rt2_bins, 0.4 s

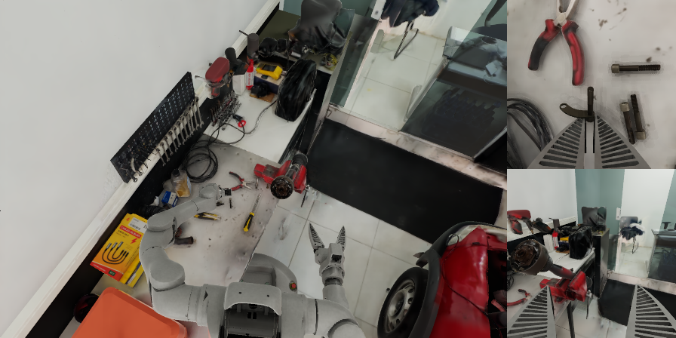R 359 -263 389, 94 -1 -35, 0 -100 1, 119. L 628 255 24, 42 7 -90, -89 -16 -43, 11. Camera -91 8 1562, 50 3 -86, 10 -99 2

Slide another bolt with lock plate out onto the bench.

0 128 128 128 128 128 128 2 128 128 128 129 128 129 203
